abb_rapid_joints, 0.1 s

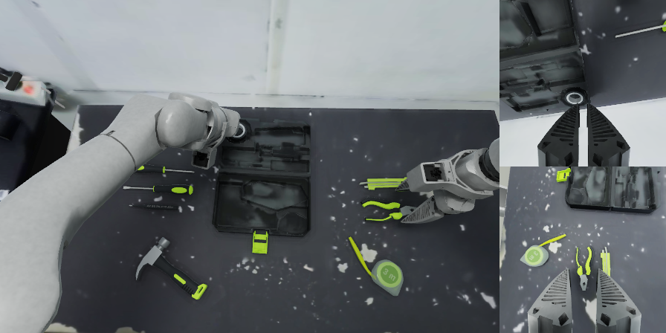R joints 33 -59 -122 -91 27 -22 63, 525 -292 81, 0 16 -99, 100 1 0, 64. L joints -24 20 125 -55 51 -34 -15, 747 126 62, 49 -12 -87, 25 97 1, 18. Camera 330 56 808, 37 1 -93, 1 -100 -1
T_ROB_R: MoveAbsJ [33.0,-59.4,-122.5,-91.0,26.8,-21.7,62.6], vmax, fine, tool0;
T_ROB_R: g_MoveTo 64.4;
T_ROB_L: MoveAbsJ [-24.3,19.6,125.1,-54.7,51.3,-33.9,-15.4], vmax, fine, tool0;
T_ROB_L: g_MoveTo 17.7;

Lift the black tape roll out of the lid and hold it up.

T_ROB_R: g_MoveTo 64.9;
T_ROB_L: MoveAbsJ [-23.4,19.1,125.1,-53.8,51.5,-33.6,-14.9], vmax, fine, tool0;
T_ROB_L: g_MoveTo 17.4;
